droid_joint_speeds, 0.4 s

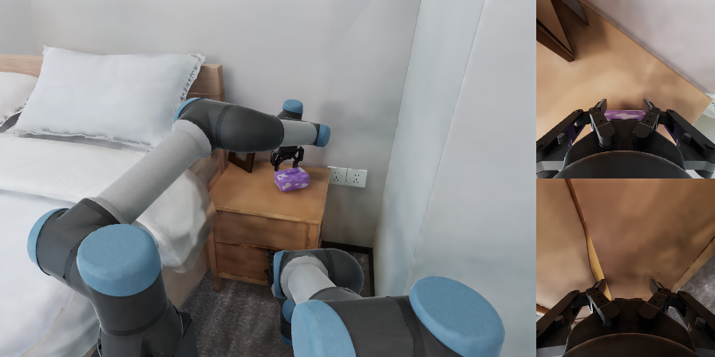R joints -162 32 40 -245 -76 92, 636 157 240, 84 52 -12, -14 0 -99, 85. L joints -197 -15 35 -115 -83 -52, 909 142 512, 12 10 -99, 57 -82 -1, 72. Camera -355 -80 1202, 84 20 -50, 23 -97 0

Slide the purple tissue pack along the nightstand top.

[0.00, 0.01, -0.02, 0.00, 0.00, 0.00, 0.00, 0.00, 0.01, 0.00, -0.01, 0.00, 0.00, 0.15]
